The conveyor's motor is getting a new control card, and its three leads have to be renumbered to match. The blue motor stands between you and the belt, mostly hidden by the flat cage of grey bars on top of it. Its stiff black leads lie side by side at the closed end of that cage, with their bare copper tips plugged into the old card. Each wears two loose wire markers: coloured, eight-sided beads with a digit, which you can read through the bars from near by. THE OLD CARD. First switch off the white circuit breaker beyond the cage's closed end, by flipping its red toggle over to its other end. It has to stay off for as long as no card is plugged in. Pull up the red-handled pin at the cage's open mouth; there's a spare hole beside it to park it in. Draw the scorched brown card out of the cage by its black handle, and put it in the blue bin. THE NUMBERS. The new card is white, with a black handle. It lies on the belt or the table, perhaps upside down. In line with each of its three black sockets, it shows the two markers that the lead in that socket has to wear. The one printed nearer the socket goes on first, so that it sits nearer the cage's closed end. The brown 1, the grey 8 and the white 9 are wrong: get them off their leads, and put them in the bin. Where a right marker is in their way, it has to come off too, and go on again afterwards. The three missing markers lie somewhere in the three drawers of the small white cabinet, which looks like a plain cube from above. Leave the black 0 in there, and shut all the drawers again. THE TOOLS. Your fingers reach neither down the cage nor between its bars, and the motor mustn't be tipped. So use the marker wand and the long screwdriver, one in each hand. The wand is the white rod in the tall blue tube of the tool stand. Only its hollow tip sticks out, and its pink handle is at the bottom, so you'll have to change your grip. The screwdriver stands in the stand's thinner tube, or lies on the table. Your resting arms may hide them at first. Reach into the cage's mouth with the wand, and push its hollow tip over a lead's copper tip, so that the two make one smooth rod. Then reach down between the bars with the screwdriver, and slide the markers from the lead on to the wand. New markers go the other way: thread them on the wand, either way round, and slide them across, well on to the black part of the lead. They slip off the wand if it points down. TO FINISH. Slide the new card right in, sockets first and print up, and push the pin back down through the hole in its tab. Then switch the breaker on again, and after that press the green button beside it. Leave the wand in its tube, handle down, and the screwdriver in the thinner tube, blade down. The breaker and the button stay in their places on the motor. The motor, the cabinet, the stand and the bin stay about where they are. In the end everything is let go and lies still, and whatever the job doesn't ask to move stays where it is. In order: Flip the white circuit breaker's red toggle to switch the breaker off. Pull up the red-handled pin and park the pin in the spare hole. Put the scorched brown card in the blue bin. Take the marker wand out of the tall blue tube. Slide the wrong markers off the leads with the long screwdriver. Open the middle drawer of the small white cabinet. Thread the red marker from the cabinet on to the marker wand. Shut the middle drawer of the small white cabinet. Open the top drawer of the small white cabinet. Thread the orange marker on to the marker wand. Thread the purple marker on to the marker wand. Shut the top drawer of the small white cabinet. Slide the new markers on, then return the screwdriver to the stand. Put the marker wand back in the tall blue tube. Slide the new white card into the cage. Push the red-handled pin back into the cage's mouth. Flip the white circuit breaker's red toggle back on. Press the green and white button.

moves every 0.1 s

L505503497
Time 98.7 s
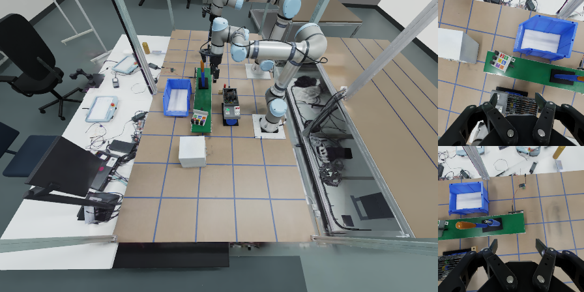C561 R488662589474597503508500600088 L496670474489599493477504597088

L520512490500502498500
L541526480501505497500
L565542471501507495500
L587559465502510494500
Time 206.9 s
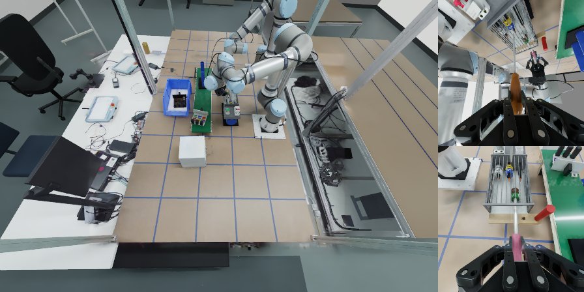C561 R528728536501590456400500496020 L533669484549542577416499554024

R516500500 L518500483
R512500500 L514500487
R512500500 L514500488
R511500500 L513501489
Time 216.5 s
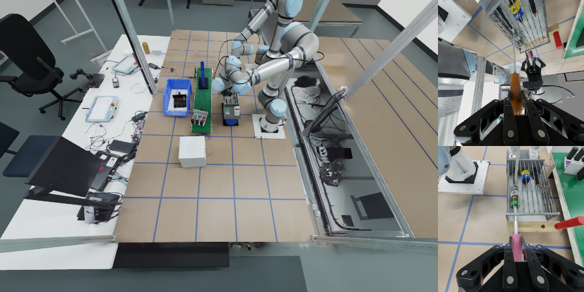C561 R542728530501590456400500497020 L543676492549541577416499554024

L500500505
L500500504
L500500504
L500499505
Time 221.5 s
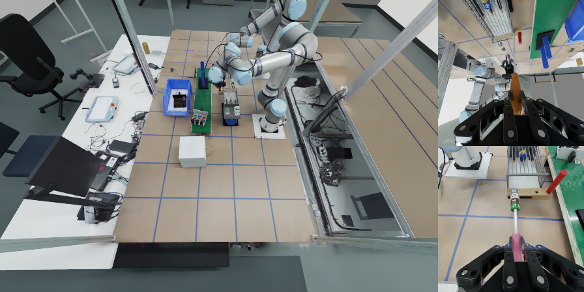C561 R540729561502588453400500496020 L515656495519541589402499521024

R501501510 L487498500500496500490
R501501509499500500490 L488498500500496500490
R501501508 L489498500500496500490
R501501508 L490498500500497500490
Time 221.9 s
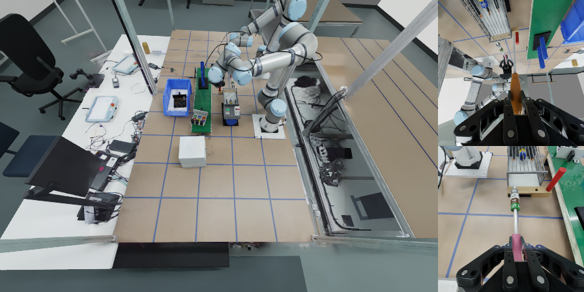C561 R540729564502588453400500496020 L513656495516541590402499518024

R501501507 L491499500500497500490
R501501506 L492499500
R501501505 L493499500
R501501503 L493499500500498500490
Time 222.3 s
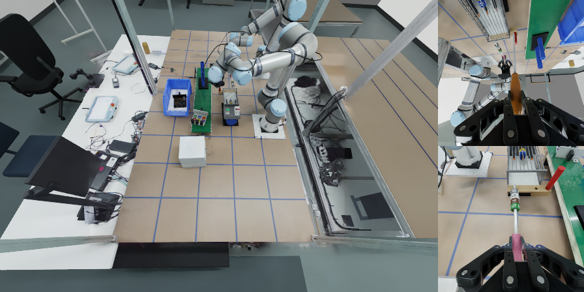C561 R540729565502588453400500496020 L511656495514541590401499516024

R501500502 L494499500
L494499500
L494499500500498500490
L494499500
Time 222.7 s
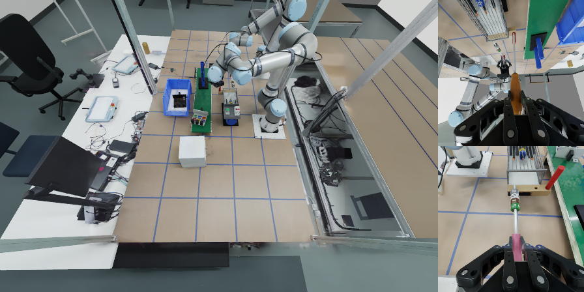C561 R540729566502588453400500496020 L510655495513541590401499515024

L494499500
L495499500500498500490
L495500500
L495500500
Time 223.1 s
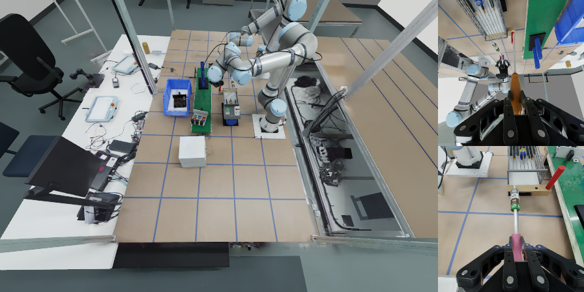C561 R541729566502588452400500496020 L509655495512541590401499514024

L495500500500498500490
L495500500
L496500500
L497500500
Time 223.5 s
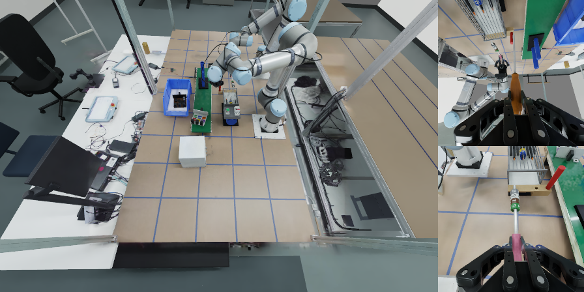C561 R541729566502588452400500496020 L507655495511541591401499512024

L498500500
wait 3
R500482503
R500464507
R498458507
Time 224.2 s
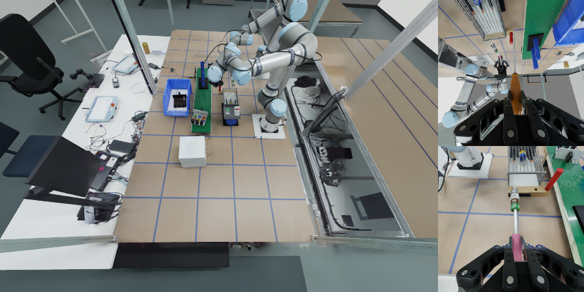C561 R541726566502588452400500496020 L507655495510541591401499512024

R497457507500501500490
R494463504499502500490
R492469502
R485471497499504500490
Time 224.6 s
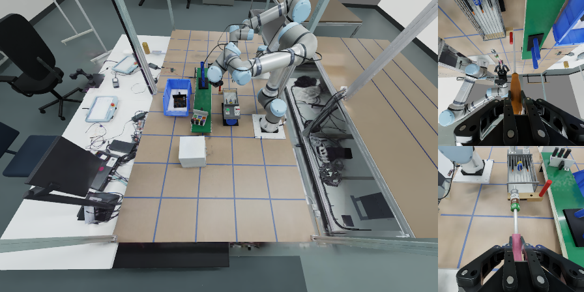C561 R540718567502588452400500497020 L507655495510541591401499512024

R478471493499506500490
R464464487500510500490
R453457481499513500490
R442450477499516500490
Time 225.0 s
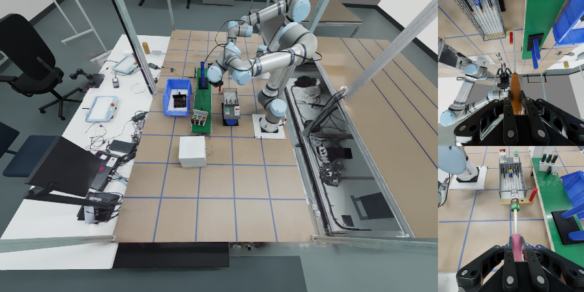C561 R532709565498588452400500504020 L507655495510541591401499512024

R436446473499518501490
R433443472499519501490
R448456478499514501490
R447456478499514500490
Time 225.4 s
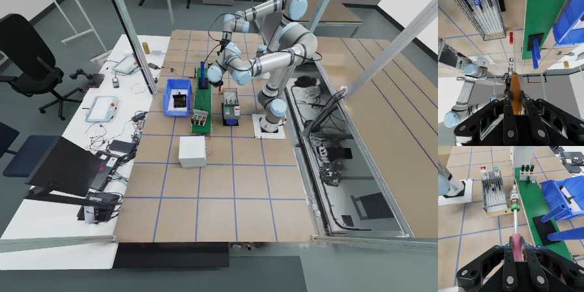C561 R517696559491587452402500519020 L507655495510541591401499512024

R446455477499515500490
R440451475499516500490
R452460480499513500490
R466472486500509500490
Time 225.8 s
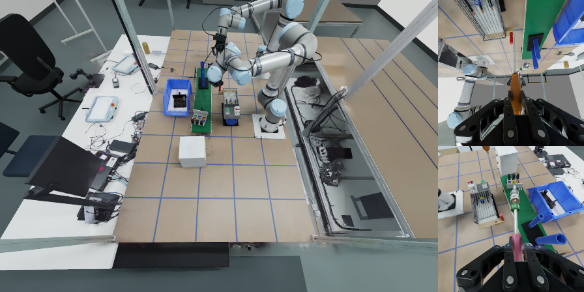C561 R505686553485587453405500530020 L507655495510541591401499512024

R480483492500506500490
R490491496
R495495499
R498498500
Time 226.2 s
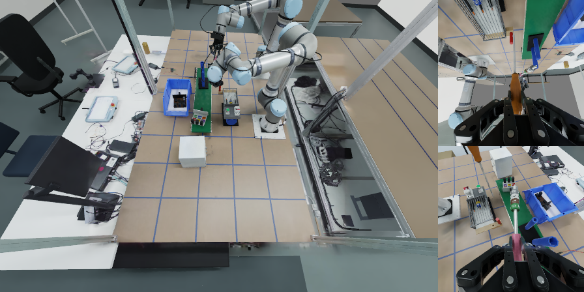C561 R501683552484587453406501534020 L507655495510541591401499512024

hold
hold
hold
R496500499
R483499495
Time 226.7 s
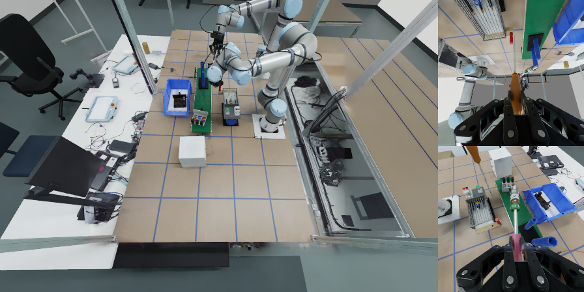C561 R501683552483587453406500534020 L507655495510541591401499512024

R462498490
R438499483
R414504475
R394511467
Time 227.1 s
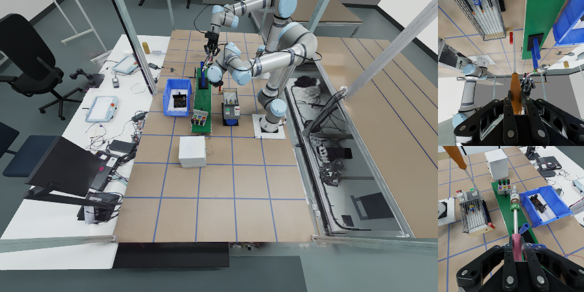C561 R488683549483587453406500534020 L507655495510541591401499512024

R379523459
R404522466
R399533461
R397545457
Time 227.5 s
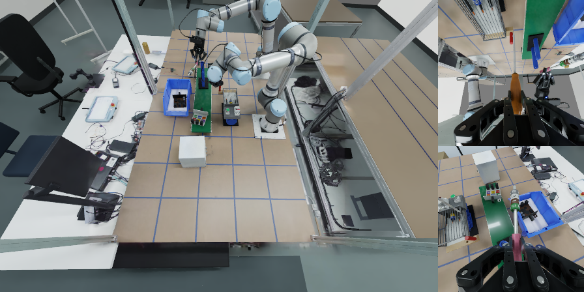C561 R462688540483587453406500534020 L507655495510541591401499512024

R391558451
R414549461
R418557459
R426562459
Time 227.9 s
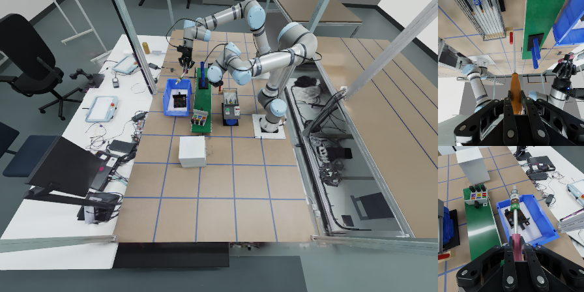C561 R439700530483587453406500534020 L507655495510541591401499512024

R431565460
R441563463
R456551471
R472536481
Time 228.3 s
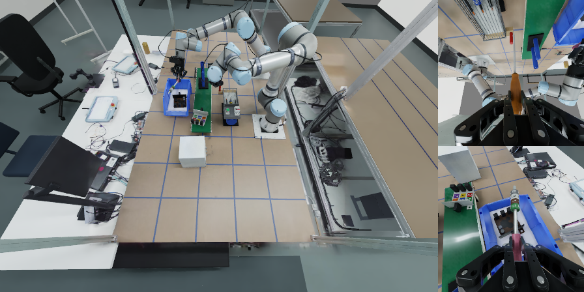C561 R424714521483587453406500534020 L507655495510541591401499512024

R484522489
R492512494
R496506497
R498503498
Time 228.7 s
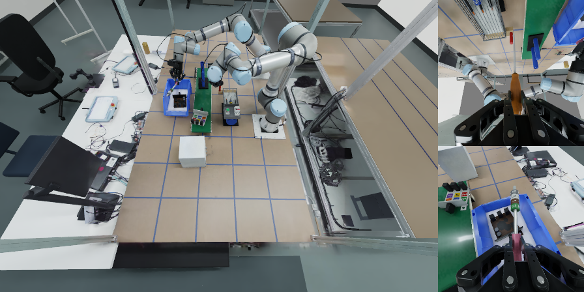C561 R421718519483587453406500534020 L507655495510541591401499512024

R500502499
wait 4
L494500500500498500490
L488500501500496500490
L482501501500495500490
